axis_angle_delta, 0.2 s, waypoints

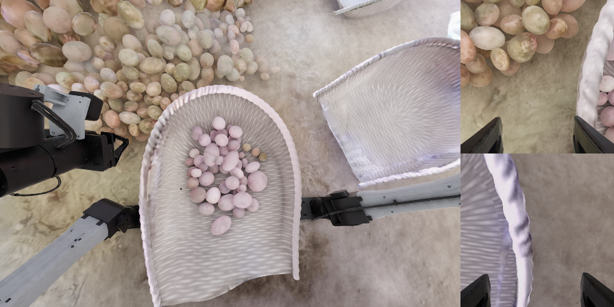R 126 -776 167, 4 -18 -98, -91 -42 4, 65. L 183 255 227, 51 -8 -85, -17 -99 -1, 50. Camera 53 1 573, 25 -4 -97, -4 -100 3

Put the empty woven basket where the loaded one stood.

right position: 0.2 0.0 -2.0; rotation: 0.54 -0.23 0.81 5.1
left position: 0.0 0.0 0.0; rotation: 0.03 1.00 0.05 0.6
